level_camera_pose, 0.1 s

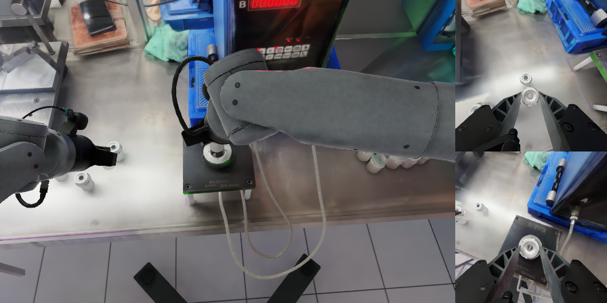R -22 540 342, -16 91 38, 91 -1 42, 30. L -267 615 335, 10 87 48, 98 -1 -19, 30. Camera 715, 0 87 49, 100 0 0
R495635336484591538591499542030 L433654334510587548598499481030

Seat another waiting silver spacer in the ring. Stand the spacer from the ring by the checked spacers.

R494637336484591537591499541012 L433654334510587548598499481012
